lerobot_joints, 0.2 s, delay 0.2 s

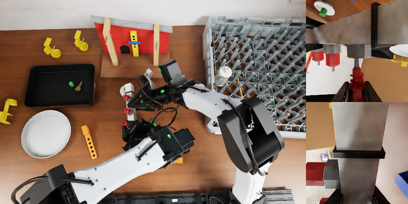R joints 28 118 72 -8 -62 40, 326 91 104, -17 91 -38, 4 -38 -92, 24. L joints -60 96 67 -76 -56 51, 243 103 159, 63 54 -56, -75 59 -28, 17. Camera 70 27 792, 36 -1 -93, -4 -100 0
{"right_j1.pos": 27.8, "right_j2.pos": 118.0, "right_j3.pos": 71.8, "right_j4.pos": -7.9, "right_j5.pos": -62.0, "right_j6.pos": 40.4, "right_grip.pos": 26, "left_j1.pos": -59.9, "left_j2.pos": 96.5, "left_j3.pos": 66.7, "left_j4.pos": -75.8, "left_j5.pos": -55.7, "left_j6.pos": 50.6, "left_grip.pos": 18}

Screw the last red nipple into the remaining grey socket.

{"right_j1.pos": 27.8, "right_j2.pos": 118.0, "right_j3.pos": 71.8, "right_j4.pos": -7.9, "right_j5.pos": -61.9, "right_j6.pos": 40.5, "right_grip.pos": 13, "left_j1.pos": -59.9, "left_j2.pos": 96.7, "left_j3.pos": 66.3, "left_j4.pos": -75.9, "left_j5.pos": -55.7, "left_j6.pos": 50.4, "left_grip.pos": 3}
